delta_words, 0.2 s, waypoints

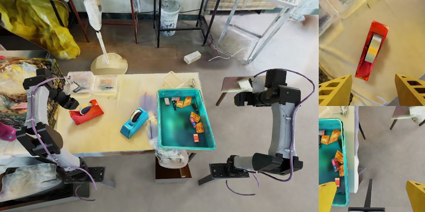R 442 686 433, -4 89 46, 100 2 4, 93. L -452 779 471, 21 95 24, 78 -2 -62, 57. Camera 987, 2 87 50, 100 -2 0

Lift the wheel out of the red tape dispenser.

L right 7 down 40 away 24 cw 22 close 6
